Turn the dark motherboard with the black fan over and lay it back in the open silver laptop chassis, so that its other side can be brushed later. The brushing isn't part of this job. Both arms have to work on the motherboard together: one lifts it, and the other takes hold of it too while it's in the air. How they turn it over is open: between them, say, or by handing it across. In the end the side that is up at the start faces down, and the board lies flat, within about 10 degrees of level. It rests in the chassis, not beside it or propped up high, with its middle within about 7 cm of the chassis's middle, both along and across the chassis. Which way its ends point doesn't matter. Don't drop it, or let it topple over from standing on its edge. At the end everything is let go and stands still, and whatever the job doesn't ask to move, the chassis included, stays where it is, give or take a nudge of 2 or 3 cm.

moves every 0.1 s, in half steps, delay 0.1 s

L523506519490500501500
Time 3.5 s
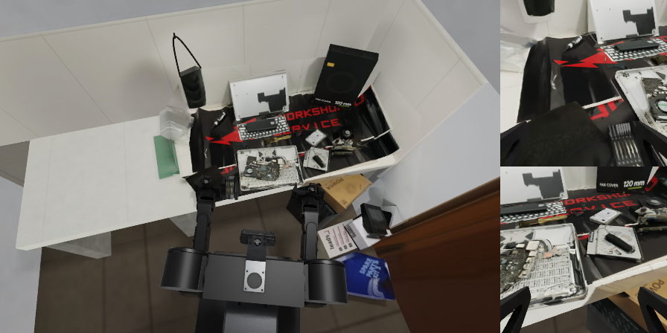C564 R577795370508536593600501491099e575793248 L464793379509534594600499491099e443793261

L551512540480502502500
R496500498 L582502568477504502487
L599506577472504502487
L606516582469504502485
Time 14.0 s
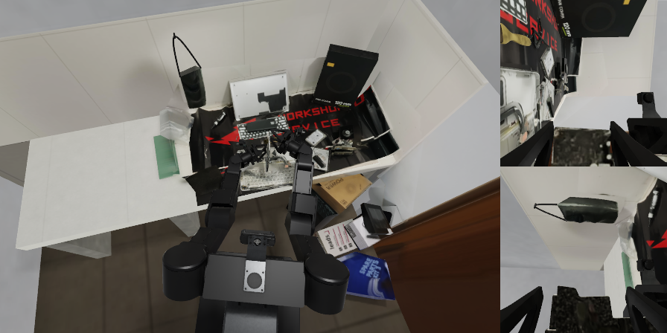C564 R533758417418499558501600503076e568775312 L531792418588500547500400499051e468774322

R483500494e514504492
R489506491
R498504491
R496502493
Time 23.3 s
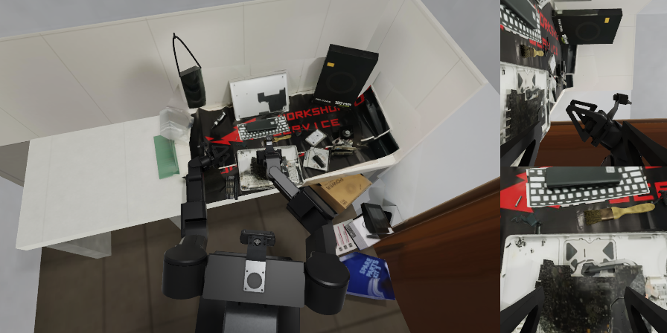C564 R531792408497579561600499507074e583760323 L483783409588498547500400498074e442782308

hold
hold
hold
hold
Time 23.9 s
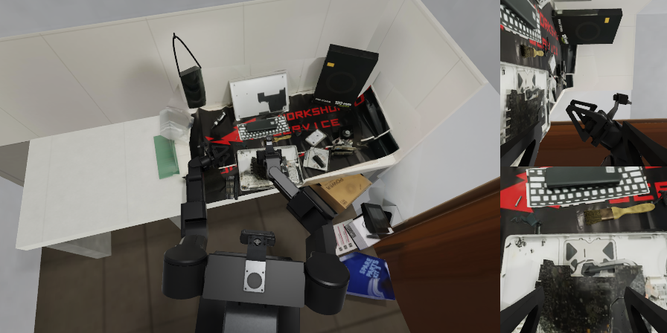C564 R531792408497579561600499507074e583760323 L483783409588498547500400498074e442782308

done
